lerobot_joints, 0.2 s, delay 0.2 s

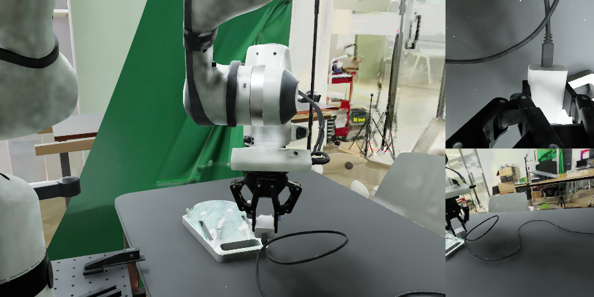R joints -47 34 64 -140 -55 143 -5, 429 178 96, 1 -1 -100, -91 42 -1, 38. Camera 132 -475 457, 29 92 -27, 95 -30 0
{"j1.pos": -47.1, "j2.pos": 34.0, "j3.pos": 64.0, "j4.pos": -139.9, "j5.pos": -54.9, "j6.pos": 143.1, "j7.pos": -4.5, "grip.pos": 43}

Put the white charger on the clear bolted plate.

{"j1.pos": -37.5, "j2.pos": 38.0, "j3.pos": 63.8, "j4.pos": -135.1, "j5.pos": -55.0, "j6.pos": 139.4, "j7.pos": -10.1, "grip.pos": 0}
